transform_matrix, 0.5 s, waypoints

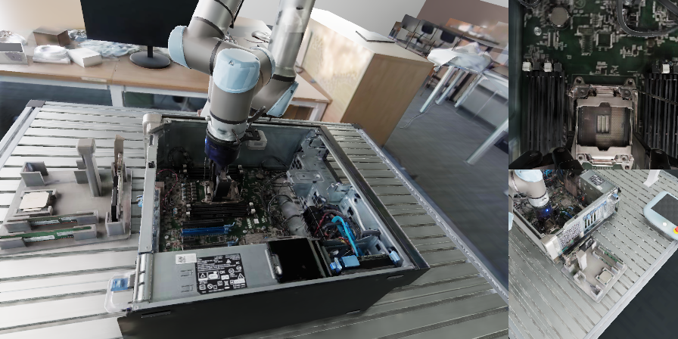R 335 -66 37, -1 0 -100, 100 0 -1, 60. Camera 774 -177 505, -70 31 -64, 22 95 22
matrix: -0.003 1.000 -0.006 0.335 1.000 0.003 0.000 -0.066 0.000 -0.006 -1.000 0.037; gripper: 0.060

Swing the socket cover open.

matrix: -0.003 1.000 -0.005 0.335 1.000 0.003 0.000 -0.058 0.000 -0.005 -1.000 0.064; gripper: 0.045
